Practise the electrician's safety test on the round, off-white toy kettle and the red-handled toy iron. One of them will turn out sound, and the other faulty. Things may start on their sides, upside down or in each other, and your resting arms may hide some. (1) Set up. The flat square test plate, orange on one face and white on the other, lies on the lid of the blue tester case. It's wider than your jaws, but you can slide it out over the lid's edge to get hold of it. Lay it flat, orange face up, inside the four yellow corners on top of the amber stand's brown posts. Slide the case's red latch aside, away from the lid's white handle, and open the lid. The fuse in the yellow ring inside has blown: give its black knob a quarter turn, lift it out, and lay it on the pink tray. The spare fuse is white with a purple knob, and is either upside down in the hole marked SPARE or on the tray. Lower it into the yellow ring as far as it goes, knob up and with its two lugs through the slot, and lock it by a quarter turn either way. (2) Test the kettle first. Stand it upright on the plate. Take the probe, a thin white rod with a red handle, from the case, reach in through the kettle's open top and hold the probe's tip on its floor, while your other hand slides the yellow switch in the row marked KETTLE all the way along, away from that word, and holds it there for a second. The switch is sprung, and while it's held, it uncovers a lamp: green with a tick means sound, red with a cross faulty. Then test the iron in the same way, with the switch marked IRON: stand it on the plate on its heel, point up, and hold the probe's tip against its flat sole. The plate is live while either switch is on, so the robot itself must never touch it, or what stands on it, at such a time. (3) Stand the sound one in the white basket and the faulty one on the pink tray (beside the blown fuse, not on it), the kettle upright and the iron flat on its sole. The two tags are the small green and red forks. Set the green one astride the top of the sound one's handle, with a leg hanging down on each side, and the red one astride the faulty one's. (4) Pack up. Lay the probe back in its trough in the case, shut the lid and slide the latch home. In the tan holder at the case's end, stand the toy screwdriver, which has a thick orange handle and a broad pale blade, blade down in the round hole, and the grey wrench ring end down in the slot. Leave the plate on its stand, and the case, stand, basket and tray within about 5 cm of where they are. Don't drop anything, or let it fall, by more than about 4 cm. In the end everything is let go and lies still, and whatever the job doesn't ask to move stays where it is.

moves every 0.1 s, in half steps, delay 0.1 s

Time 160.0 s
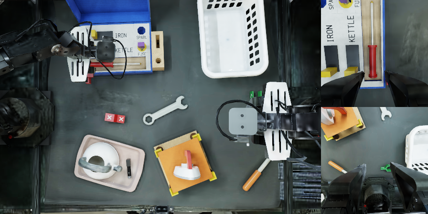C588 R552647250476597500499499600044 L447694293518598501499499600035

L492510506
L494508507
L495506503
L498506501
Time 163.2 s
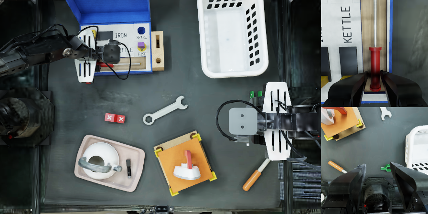C588 R552647250476597500499499600044 L448706295516599501498499600019

hold
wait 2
R500502500500500500460 L502500499500500500481
R500500500499500502460 L501500498500500500481
R500502500500500500471 L501500498500500500485
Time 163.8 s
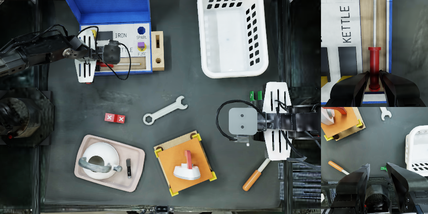C588 R552647250475597500499499600010 L448706294516599501499499600015

R500500500500500500491 L502500501500500500485
L502500501500500500485
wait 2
L502468501
L500440500
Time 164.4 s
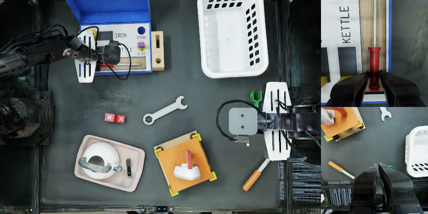C588 R552647250475597500499499600000 L447705294516599500499500600015

L512418501502498494490
L521416500503498490490
L555418480504496480490
L583420463502494470490
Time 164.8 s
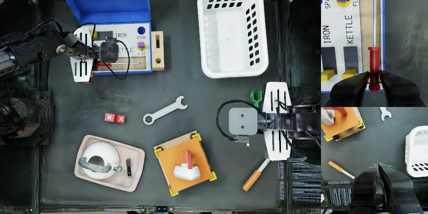C588 R552647250475597500499499600000 L450693292519598500497500600015

L612424442499494458490
L627426434497492451490
L632428425491490450490
L631430419489488449490
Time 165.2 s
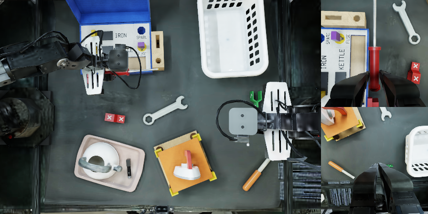C588 R552647250475597500499499600000 L467684282539592499494503600015

L627426413485486450490
L622426408481486451490
L617424404476484452490
L613426401472484453490
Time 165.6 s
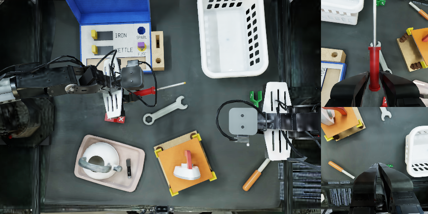C588 R552647250475597500499499600000 L491673263565575494488519597015

L608422398468482453490
L602422396463480454490
L595418392458478457490
L591418386456478458490
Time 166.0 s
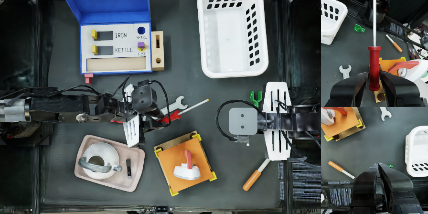C588 R552647250475597500499499600000 L508662243583555488484544588016

L582418380451478459490
L575420376449476461490
L566426371442474463490
L558430369438472464490
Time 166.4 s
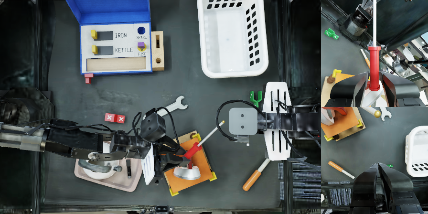C588 R552647250475597500499499600000 L521652220594531487484574566015

L546442361433470464490
L536452358429470465490
R464498510499508504500 L516472355426468467490
R427496521499516510500 L504488354426468467490
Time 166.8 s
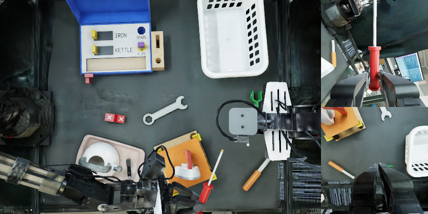C588 R552647250475597500499500600000 L527647197599512495490595530015

R381492539501526519500 L487510363428468469490
R357488549502532523500 L474524372430470470490
R346490558501532525500 L472528407441476473490
R346492566501532525500 L475528435449480473490
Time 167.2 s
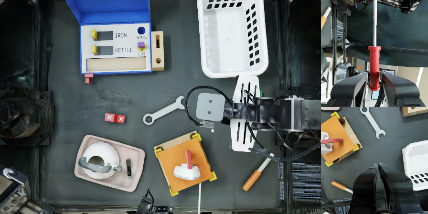C588 R532649255468595504514500599000 L524654172599498512504599485015

R348498573503532528500 L488506484466484480490
R351504576503530528500 L498486516481490486490
R356508582503530528500 L506474524491494489490
R361512585503528528500 L507472519496496493490
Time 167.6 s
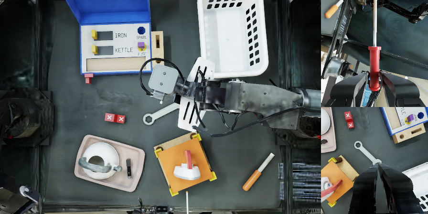C588 R503653268457590513534503594000 L521660167598493521514593466015

R366516591502528530500 L508474515500498494490
R369520594502528530500 L508476515
R377524602502526530500 L508474515
R383528604502526530500 L507476512
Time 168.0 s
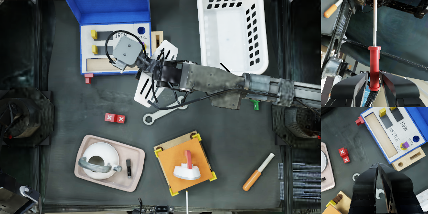C588 R481663283449583521548508587000 L521659168597492521515593466015

R390532608503524532500 L505478512
R395536607503524532500 L502484507
R406544611503522532500 L499482504
R412548610503522532500 L498486499
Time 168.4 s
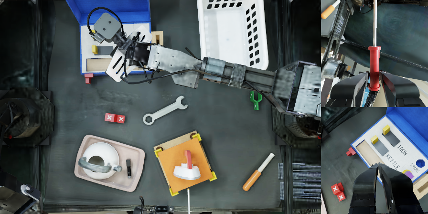C588 R463677301441576528559516579000 L522658169597491522516593467015

R426550606503520532500 L500488500
R439554599504516528500 L500494500
R454540572504510522500
R469522549503508518500
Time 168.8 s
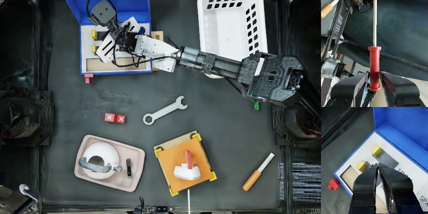C588 R453693315437569534564523573000 L522657169597490522517593467015

R480488527504504514500
R484464512505500512500
R485448508505500512500
R489446509503500511500
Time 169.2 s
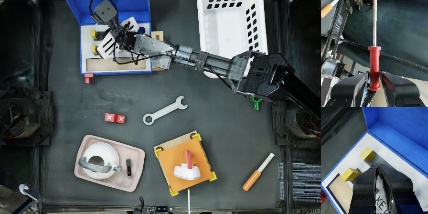C588 R452700318436568536565524572000 L522657169597490522517593466015

R490448507504500509500
R491448510504500509500
R493454510504500507500
R494460507504500507500
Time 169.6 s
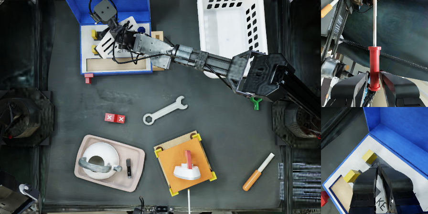C588 R451699319435567536565526571000 L522657169597490522517593466015

R496466505503500505500
R498478501
R500488500
R500496500
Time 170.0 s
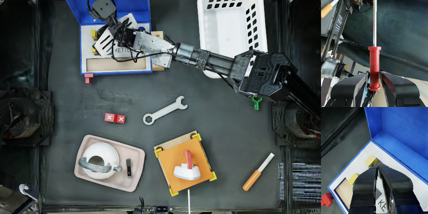C588 R450694319433565537564526572000 L522657169597490521517593467015

hold
hold
hold
R499508498 L501496513
R497512497498500501500 L502492523498500499490
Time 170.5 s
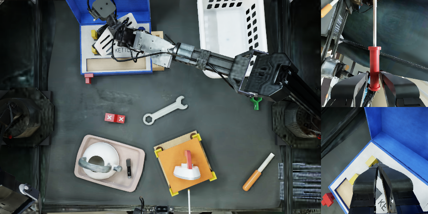C588 R450694319433565537564526572000 L522656169597490521517593466015

R497524495 L502494530
R497536497 L499500533
R501548496 L498502529
R505560495497500495500 L497504524
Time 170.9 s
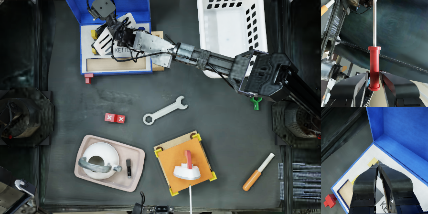C588 R449693319431562537563528572000 L523653174597489522518592466015

R507556496496500493500 L496506520
R507548496496500493500 L498506520
R507544496498500493500 L497510512
R507540498498500493500 L496510505
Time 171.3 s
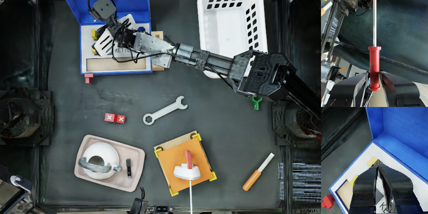C588 R449695319431562536563528572000 L522652177597489522518592465015

R505540497498500493500 L497512503
R505540497497500495500 L499514504
R505530497 L499512502
R505520497 L499512504
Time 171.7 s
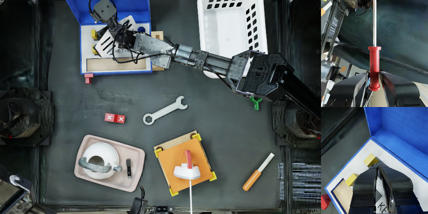C588 R449699319432564536564527572000 L522652177597489521518592466015

R502512499 L499512504
R500506500 L499510504
L499504502
hold
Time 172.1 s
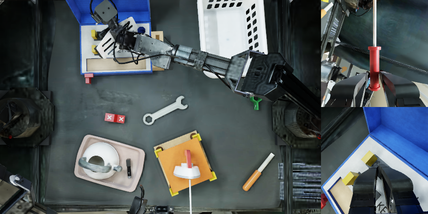C588 R450700319433565536564527572000 L522653178597490521517592466015

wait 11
R482498499
R461500499
R447498495
R444500490
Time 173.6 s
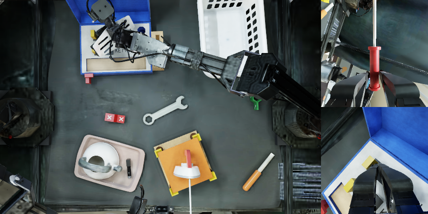C588 R445701321433565537565528570000 L522653178597490522517592466015

R459498482
R476494476
R483492472
R485494471
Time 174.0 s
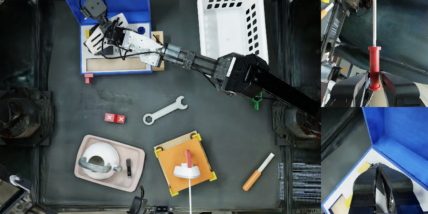C588 R442701323434565537566527570000 L522653178597490522517592466015

R485494471
R485492471
R487492471
R489494474
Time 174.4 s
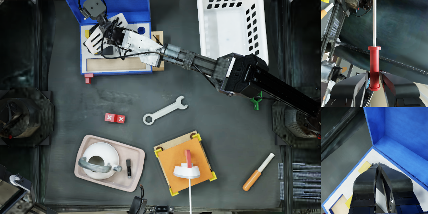C588 R442701322434565537566527570000 L522653178597490522517592466015

R491494479
R492496483
R495496488
R499496498
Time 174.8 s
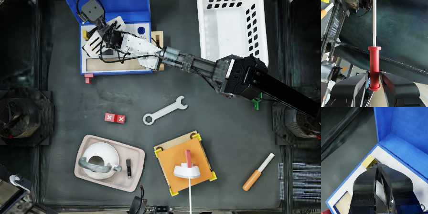C588 R441701320433565536565527571000 L522653178597490522517592466015

hold
R499496498
R499496498
R499496498
R499496498
R499496498
R499496498
R499494498
R499496498
hold
hold
R499496498
R499496498
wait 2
R499496498
R499496498
R499496498
R521496500
R544496500
